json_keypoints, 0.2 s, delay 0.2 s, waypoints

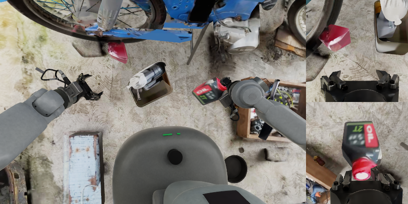R 422 -268 217, 24 -28 -93, 76 65 0, 45. L 425 352 177, 37 -36 -86, -81 -57 -11, 86. Camera 298 201 1021, 5 -13 -99, 0 -99 13
{"right": {"points": [393.7, -234.6, 328.5, 397.7, -289.1, 217.0, 446.6, -247.0, 216.8]}, "left": {"points": [381.0, 395.3, 279.9, 382.0, 321.4, 171.5, 468.1, 382.0, 182.7]}}

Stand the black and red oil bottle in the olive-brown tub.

{"right": {"points": [367.7, -202.8, 325.7, 388.4, -240.4, 213.2, 403.3, -227.0, 213.3]}, "left": {"points": [381.5, 395.7, 279.7, 381.6, 320.6, 171.9, 468.5, 382.0, 182.2]}}
